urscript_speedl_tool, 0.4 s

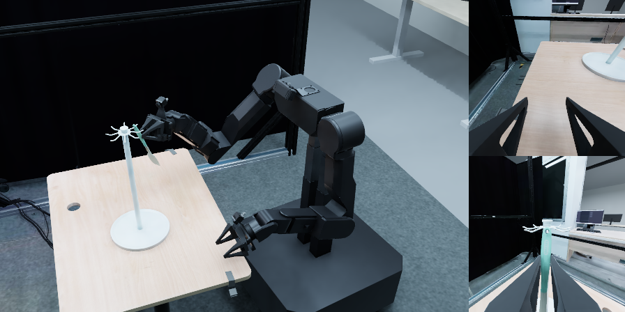R -299 852 1367, -55 -16 -82, -83 -2 56, 16. L -37 1155 1157, -86 34 -39, -42 -2 91, 62. Base. Camera 1219, 0 56 83, 100 0 0

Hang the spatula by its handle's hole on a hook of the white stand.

speedl(in_tool([-0.026, 0.002, 0.021, 0.02, 0.61, -0.06]), a=5) # right
rq_move(255) # right
speedl(in_tool([0.051, 0.126, 0.072, -0.51, 0.17, 0.12]), a=5) # left
rq_move(89) # left
set_base([0.000, 0.000, 0.000])
